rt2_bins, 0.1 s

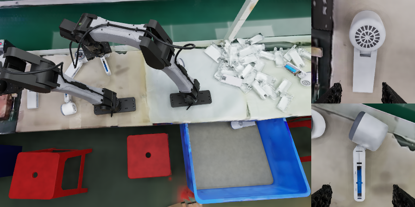R 228 222 125, 29 7 -96, 28 -96 1, 64. L 94 590 120, 26 1 -97, 6 -100 1, 43. Camera -247 12 859, 27 -3 -96, -10 -100 0

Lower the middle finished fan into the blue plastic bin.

0 129 129 120 129 128 129 112 128 128 128 128 128 128 135
